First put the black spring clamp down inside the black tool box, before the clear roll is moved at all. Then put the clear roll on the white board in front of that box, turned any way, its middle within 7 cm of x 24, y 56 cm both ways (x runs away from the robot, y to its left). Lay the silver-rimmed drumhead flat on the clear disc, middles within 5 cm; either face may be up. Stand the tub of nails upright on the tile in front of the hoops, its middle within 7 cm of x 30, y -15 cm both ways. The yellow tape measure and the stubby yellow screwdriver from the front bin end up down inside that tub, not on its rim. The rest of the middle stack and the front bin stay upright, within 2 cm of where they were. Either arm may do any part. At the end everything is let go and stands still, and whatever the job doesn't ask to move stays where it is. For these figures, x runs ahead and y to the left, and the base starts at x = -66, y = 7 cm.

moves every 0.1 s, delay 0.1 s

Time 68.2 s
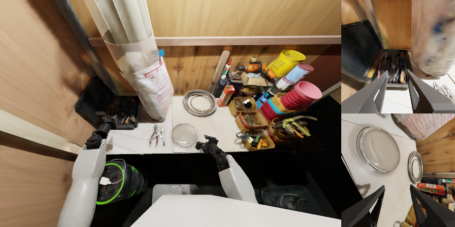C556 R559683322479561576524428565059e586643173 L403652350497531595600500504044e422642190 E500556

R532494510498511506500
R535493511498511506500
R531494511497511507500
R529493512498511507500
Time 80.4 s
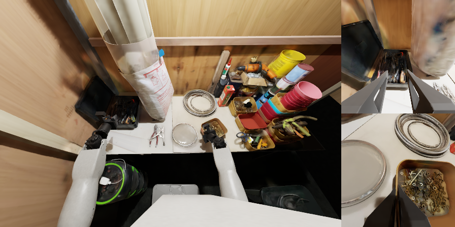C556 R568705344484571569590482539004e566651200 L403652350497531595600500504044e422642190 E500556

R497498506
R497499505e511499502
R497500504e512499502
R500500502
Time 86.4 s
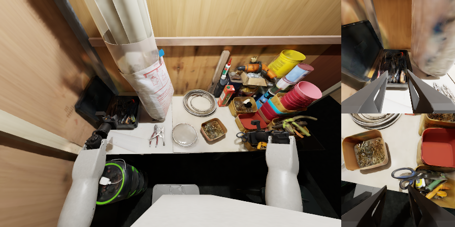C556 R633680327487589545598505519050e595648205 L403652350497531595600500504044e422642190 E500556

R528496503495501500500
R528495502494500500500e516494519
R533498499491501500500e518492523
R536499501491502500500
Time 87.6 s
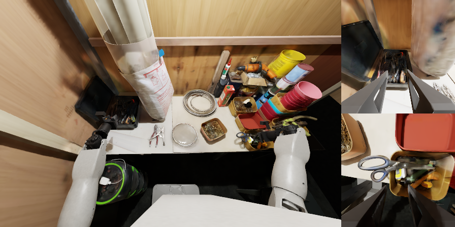C556 R656689325485597521598512515050e603645224 L403652350497531595600500504044e422642190 E500556

R505503503e491499513
R505503503500500500500e489500515
R503501504
R496502504
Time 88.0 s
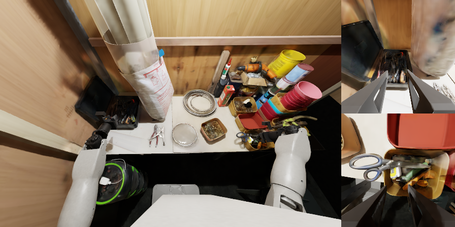C556 R661690325487597521599511514050e602644227 L403652350497531595600500504044e422642190 E500556

R496500502
R498499501
R499498501
R498498501
R499498501
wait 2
R499498501
hold
R498512506499494500500
R496525510499489501500
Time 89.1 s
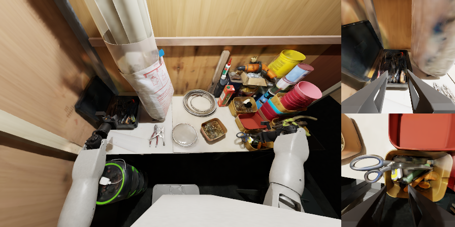C556 R660691326485597520598512516050e602645229 L403652350497531595600500504044e422642190 E500556

R498520508499493501500
R499513505500497500500
R499513504
R497515504
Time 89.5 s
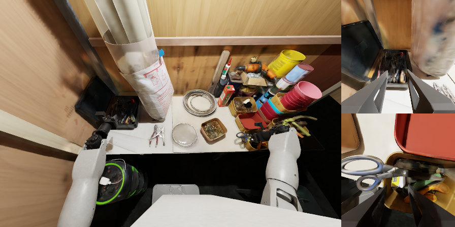C556 R658700328483597518596512525050e601644232 L403652350497531595600500504044e422642190 E500556

R495515502
R495509501e490500508
R498507501e491499508
R498507503
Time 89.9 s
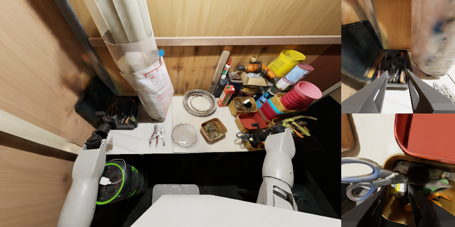C556 R656705329483597518596512525050e599644234 L403652350497531595600500504044e422642190 E500556

R498505502
R498505500
R499505500
R499505500
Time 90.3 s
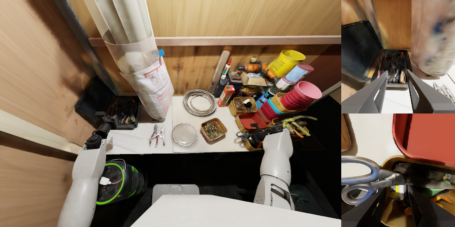C556 R656707330484597518596511525050e597644236 L403652350497531595600500504044e422642190 E500556

R500503501500500501495
R502502501500500500495
R504500501e496498508
R507497501e497497508
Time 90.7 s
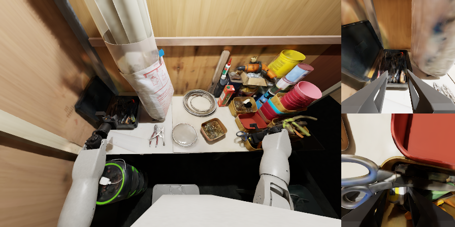C556 R656709331483597518596512526045e597644237 L403652350497531595600500504044e422642190 E500556

R504497502500500500460
R502497501500500500460
R503498499500500499461
R503499499500501499461
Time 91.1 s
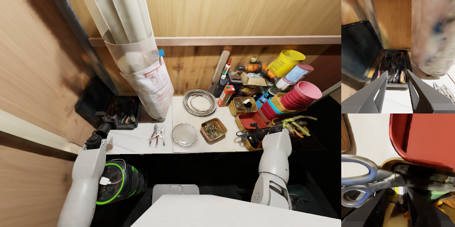C556 R656708331482597518596513526040e596644239 L403652350497531595600500504044e422642190 E500556

R503499499500501499461
R503499499
R503499499
R503499499
R503499499
R502499499
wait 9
R501496497
R501493495
R502489492501500500490
R500484491502499502490
R500473490505499502490
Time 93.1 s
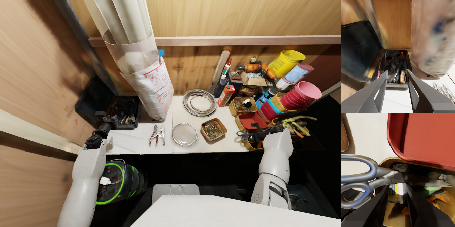C556 R658706331485597520596510526040e596644238 L403652350497531595600500504044e422642190 E500556

R499464492507499502490
R500457495509500501490
R499458495509499502490
R497474497506499502490
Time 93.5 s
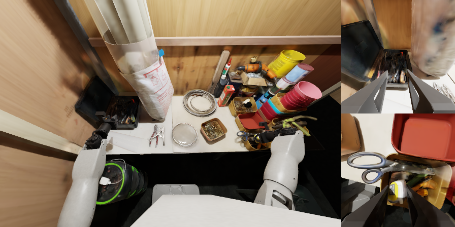C556 R661692328486595529596507525040e596646232 L403652350497531595600500504044e422642190 E500556

R495491498
R492499500
R491501500499498503490
R492500500
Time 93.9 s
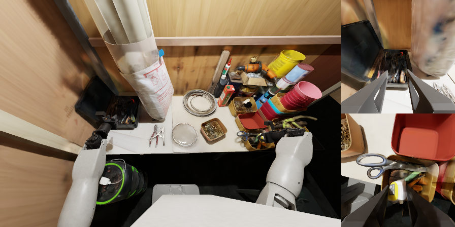C556 R662687327486593533597506525040e596646230 L403652350497531595600500504044e422642190 E500556

R496498501
R498497501
R499497500
R499498500
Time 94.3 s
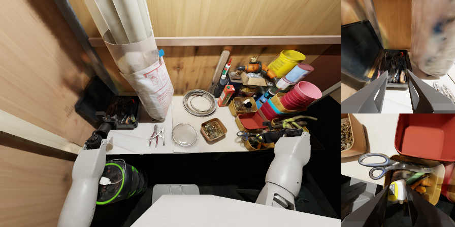C556 R660688327484593532596508526040e595646230 L403652350497531595600500504044e422642190 E500556

hold
hold
R486493502
R472488505
R464484507
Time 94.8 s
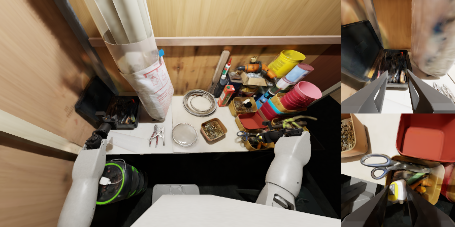C556 R658686327484593532596507527040e595646229 L403652350497531595600500504044e422642190 E500556

R472491504
R475495505505502500490
R473495508509504499490
R468494510511505500490
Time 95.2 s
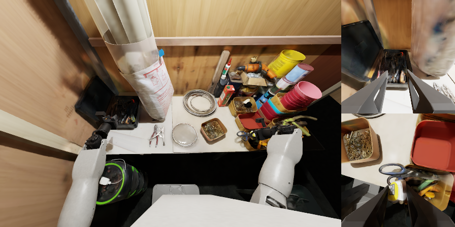C556 R646682330484592536596506527040e587648228 L403652350497531595600500504044e422642190 E500556

R460497513511504502490
R459499514512503502490
R461498515512504501490
R474498508507503501490
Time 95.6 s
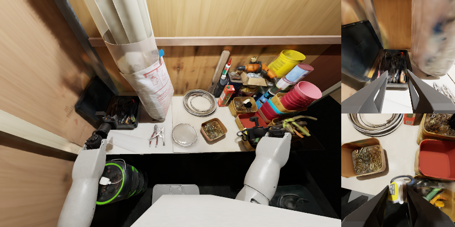C556 R632681336486585551597502522040e570650227 L403652350497531595600500504044e422642190 E500556

R474500507506502500490e479499491
R471500509507501500490e481499487
R470500508507502499490
R475502505504501500490
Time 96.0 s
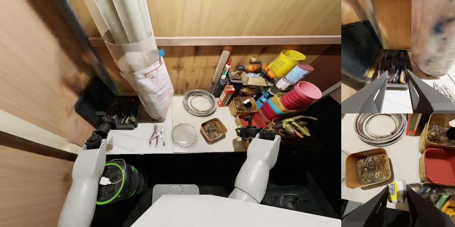C556 R623681339489579560598499519040e560650224 L403652350497531595600500504044e422642190 E500556

R467503507501498501490e495499488
R467503508498496500490e507501486
R471504506496495498490
R487503502497498498490
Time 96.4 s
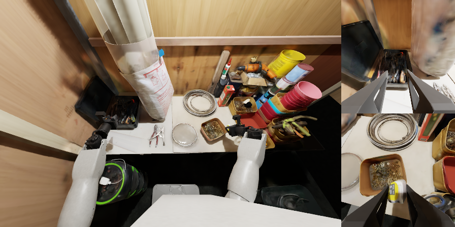C556 R606682343484578560597501524040e555650220 L403652350497531595600500504044e422642190 E500556

R482503504498498499490
R472504506498497499490e504500493
R462506508497495499490e505500492
R474506503498496500490
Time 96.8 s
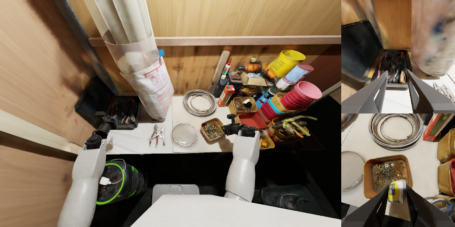C556 R597684346484580558596500528040e555650219 L403652350497531595600500504044e422642190 E500556

R483509504498498499490
R482513506497498498490
R471515508496496499490e503499503
R474522510496497499490e505499505
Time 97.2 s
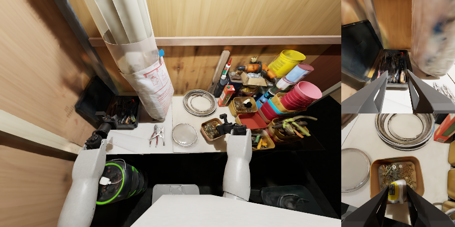C556 R589688347483583554595499532040e555650218 L403652350497531595600500504044e422642190 E500556

R486525508496499499490
R500523507497501498490
R504511506
R500507507
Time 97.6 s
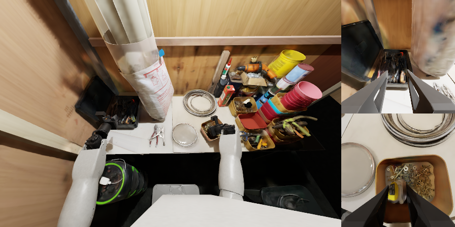C556 R580699348481586548594502534040e555650220 L403652350497531595600500504044e422642190 E500556

R500507507500500499490e507499505
R500509506e509499505
R502509504498500499490
R504507503
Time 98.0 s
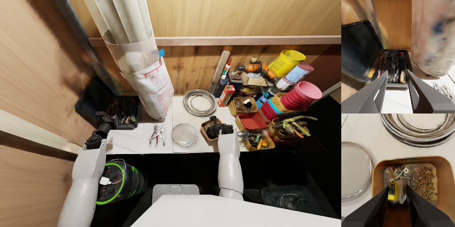C556 R580703350481586548594501535040e556650221 L403652350497531595600500504044e422642190 E500556

R503504505
R502503506
R501504505499500499490
R500503504e507499503
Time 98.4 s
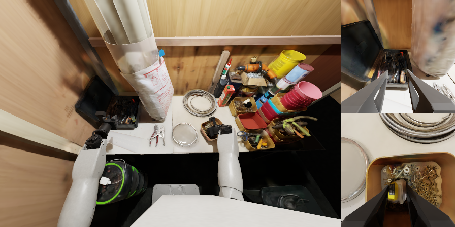C556 R580707350482587546594501534040e557650222 L403652350497531595600500504044e422642190 E500556

R502500504e507499502
R504498503
R504497502
R503497502
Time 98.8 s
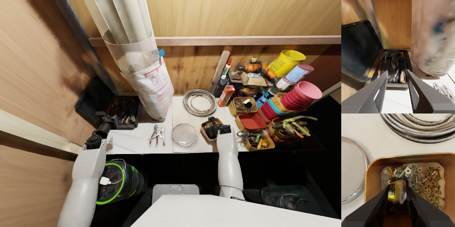C556 R579708351482587545594501535040e558650223 L403652350497531595600500504044e422642190 E500556

R502497502
R502497502
R501498502
R501498501
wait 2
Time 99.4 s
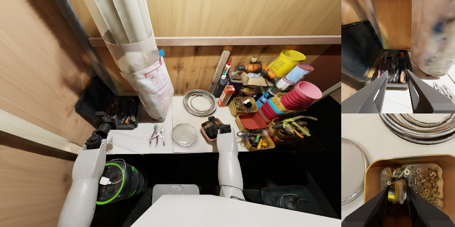C556 R580707352482587546594501535040e559650223 L403652350497531595600500504044e422642190 E500556

hold
hold
R500499500500500500517
R500499500500500500517
R500499500500500500516
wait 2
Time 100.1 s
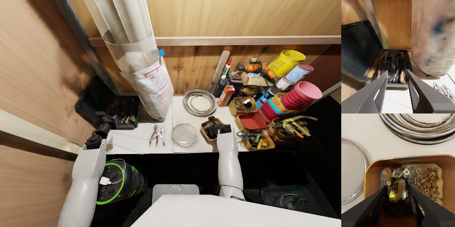C556 R580707352482587546594501535055e559650223 L403652350497531595600500504044e422642190 E500556

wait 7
R503482492
R505464484
R514457482501499498500
R520466481500497495500
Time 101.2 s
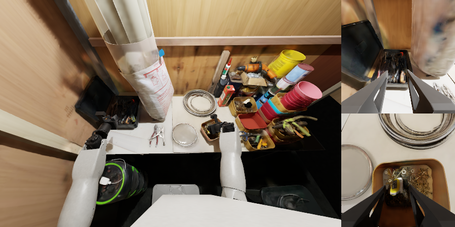C556 R581696351482586548594500534055e561650221 L403652350497531595600500504044e422642190 E500556

R527480483500492490500
R532485487501488486500
R535487489501486485500e532498489
R537488489500487485500e528497491
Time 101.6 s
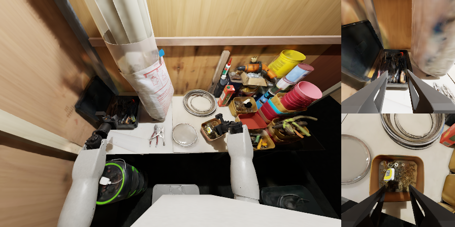C556 R591688346489588547588487546055e573651215 L403652350497531595600500504044e422642190 E500556

R535488490501488486500
R532491488501486486500
R538494484499487488496
R540496482498488491500e537492486
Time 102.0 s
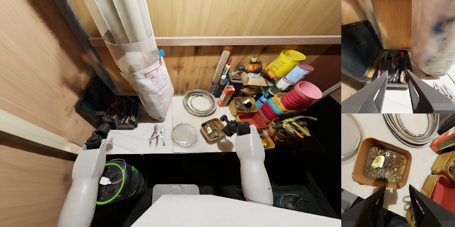C556 R603684343496588547574471560054e585650211 L403652350497531595600500504044e422642190 E500556

R536496484498490494500e532491489
R535497484497490494494
R534499482496489495494
R537500481497489495500
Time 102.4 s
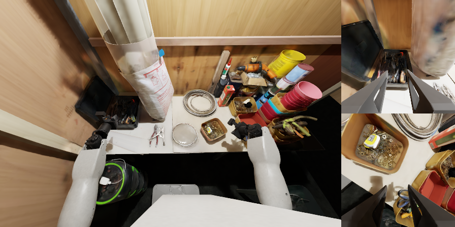C556 R617682337497589545561466571047e598647207 L403652350497531595600500504044e422642190 E500556

R525500487498494496500
R524502486497494496495
R528501485497492496495
R533502481496490495500
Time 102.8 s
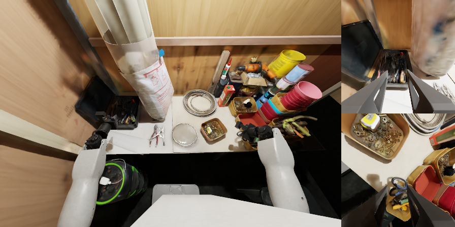C556 R627681333498590543551464578043e608643204 L403652350497531595600500504044e422642190 E500556

R527501484497494496500
R528499487498494496490
R529501486497491496490
R534502482496489495494e531480488
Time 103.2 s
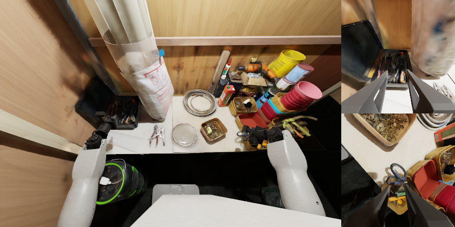C556 R638681328498592540540464584034e616640201 L403652350497531595600500504044e422642190 E500556

R525502486497494496500e523485491
R528501489497494496500
R531503490496491495500
R533504489495489495500
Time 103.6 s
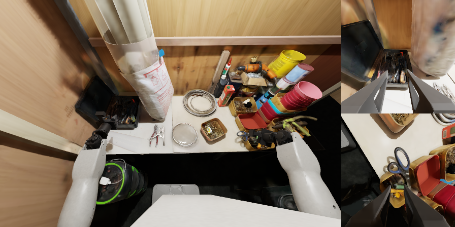C556 R649683323499593536528466590031e625634198 L403652350497531595600500504044e422642190 E500556

R538504491492490494500
R538506493490490493500
R531503497492493494500
R529503501492492494500
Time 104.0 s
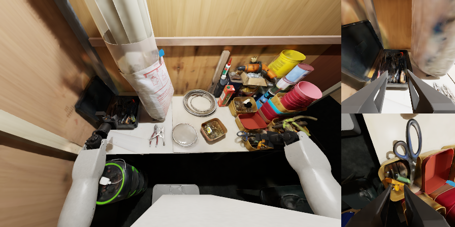C556 R662687319501597525513475596031e634628200 L403652350497531595600500504044e422642190 E500556

R533504503490490493500e525479523
R526504503492493495500e520482520
R531500503492494494500
R529501504492493494500
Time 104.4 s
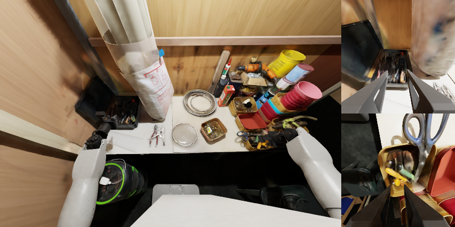C556 R670691319506599515502485599031e641623206 L403652350497531595600500504044e422642190 E500556

R523503506493492495500
R517501503496496497500
R511504501498499498500
R506508501
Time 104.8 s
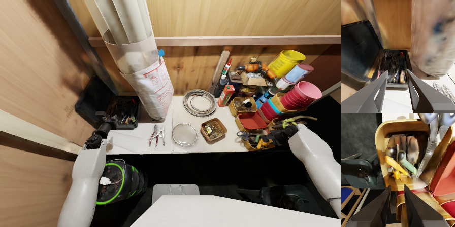C556 R680692320511599507493494600031e645620213 L403652350497531595600500504044e422642190 E500556

R503510500
R503508500499499500500
R502506501
R501506502
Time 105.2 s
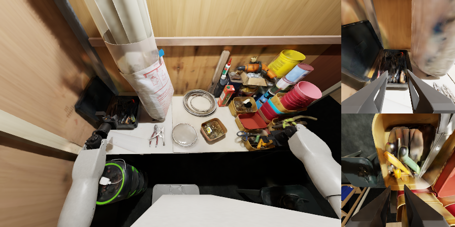C556 R682695320512599506492495600031e645620215 L403652350497531595600500504044e422642190 E500556

R502506502
R502507500
R501505500
hold
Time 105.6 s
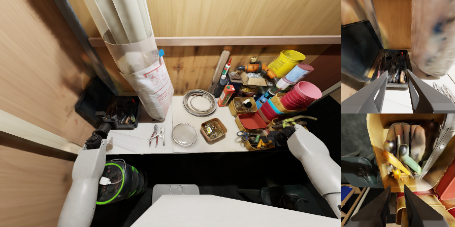C556 R683697321512599506492495600031e644620216 L403652350497531595600500504044e422642190 E500556

hold
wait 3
R499509500499497500500
R500517501499496500500
R500515500
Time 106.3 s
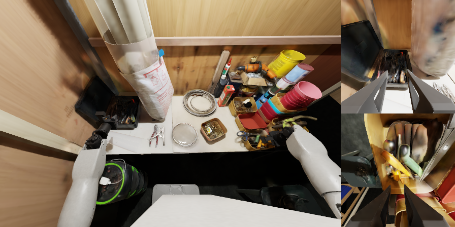C556 R683700321512599506489496599031e644620217 L403652350497531595600500504044e422642190 E500556

R500511500
R502509501
R501506502
R501506501
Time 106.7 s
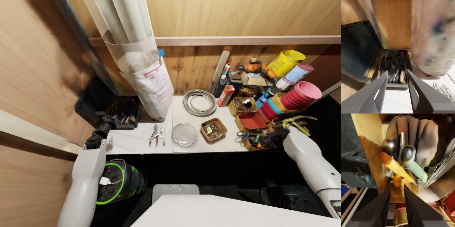C556 R683705321512599505488496599031e642621219 L403652350497531595600500504044e422642190 E500556

R501506500
R500504500
R500502500
R501502501
